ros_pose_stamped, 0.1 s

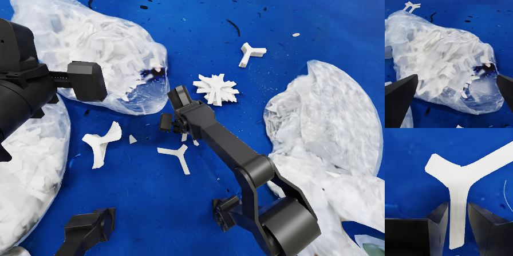R 300 -75 13, 16 -3 -99, -17 -99 1, 19. L 356 199 298, 78 0 -62, 0 -100 -1, 86. Camera 163 2 605, 22 -17 -96, -4 -99 16
right_pose: {position: {x: 0.2995, y: -0.0755, z: 0.0131}, orientation: {x: 0.993, y: -0.082, z: 0.079, w: 0.010}}
right_gripper: {position: 0.0190}
left_pose: {position: {x: 0.3559, y: 0.1987, z: 0.2985}, orientation: {x: -0.901, y: 0.002, z: -0.434, w: 0.003}}
left_gripper: {position: 0.0860}

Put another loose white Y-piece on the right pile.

right_pose: {position: {x: 0.2996, y: -0.0753, z: 0.0214}, orientation: {x: 0.993, y: -0.082, z: 0.079, w: 0.010}}
right_gripper: {position: 0.0000}
left_pose: {position: {x: 0.3558, y: 0.1989, z: 0.2982}, orientation: {x: -0.901, y: 0.001, z: -0.434, w: 0.003}}
